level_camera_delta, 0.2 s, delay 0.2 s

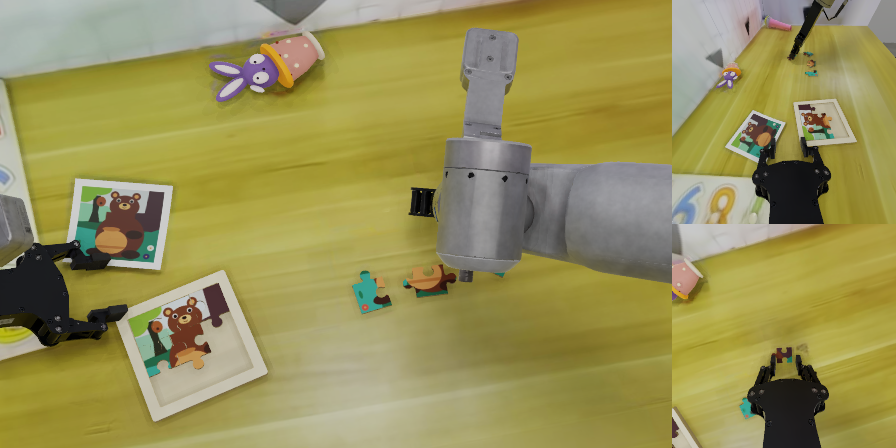R 112 864 403, 4 91 42, 99 0 -10, 36. L -214 867 321, 76 57 32, 38 1 -93, 46. Camera 886, 0 91 41, 100 0 0

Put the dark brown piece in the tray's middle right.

R498507501500500500499 L500500500500500500499
